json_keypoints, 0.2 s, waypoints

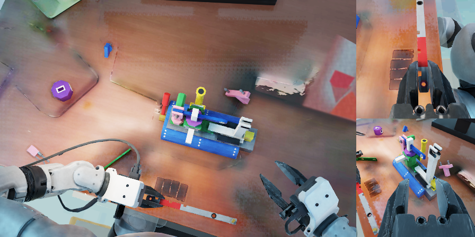R 221 -134 182, 54 77 -34, 81 -58 -1, 33. L 126 53 39, 0 -89 -46, -100 0 1, 12. Camera 97 3 961, 22 6 -97, 26 -96 0
{"right": {"points": [155.8, -226.4, 223.4, 199.3, -119.0, 182.4, 242.5, -149.8, 182.1]}, "left": {"points": [126.0, 159.0, 94.8, 109.7, 52.6, 39.4, 141.7, 52.7, 38.9]}}

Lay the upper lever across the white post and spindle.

{"right": {"points": [165.7, -219.3, 233.6, 214.1, -122.0, 179.1, 246.1, -143.0, 183.8]}, "left": {"points": [128.4, 190.7, 113.4, 118.5, 84.3, 57.8, 138.5, 84.4, 57.8]}}
